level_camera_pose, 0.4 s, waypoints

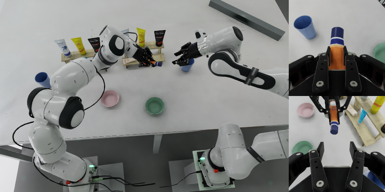R 152 858 657, -68 71 18, 27 2 96, 56. L 35 933 680, 74 66 -12, -24 10 -97, 25. Camera 1143, -2 89 45, 100 2 0
R538714414432571518527502596056 L509733420574566488476510403025

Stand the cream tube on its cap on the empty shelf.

R565715430456589513527500596056 L510738429555583508462533414000
